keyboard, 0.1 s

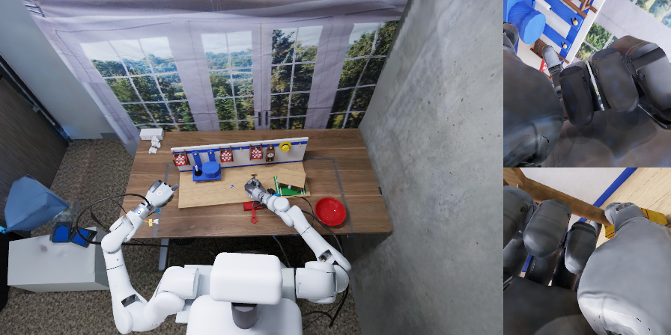R 15 1293 768, 5 20 98, 100 4 -6, 10, tips -51 -148 239, -49 -165 239, -21 -128 155, -1 -126 152, 16 -134 143. L -366 1123 609, -10 77 63, 38 -56 74, 29, tips -72 153 216, -71 190 216, -33 154 119, -11 157 116, 4 170 108. Camera 1381, 0 83 55, 100 0 0

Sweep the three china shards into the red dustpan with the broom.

R> a1 f1 x10 L> z3
